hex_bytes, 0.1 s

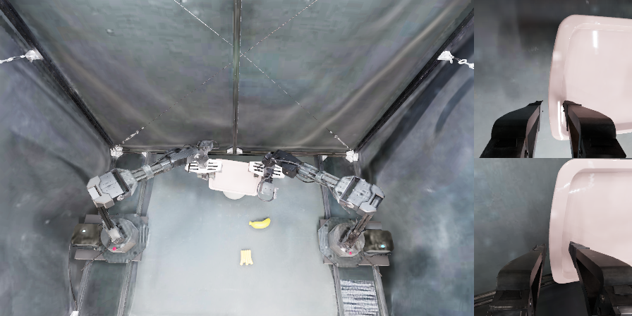R 115 1125 470, -23 97 3, -97 -23 12, 24. L -99 1129 464, 21 98 -4, 97 -21 -9, 23. Camera 1250, 1 89 45, 100 -2 0

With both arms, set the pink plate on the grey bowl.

7FF8097F97FF7FE80898C7FF8057FF7FA8077FE9D9
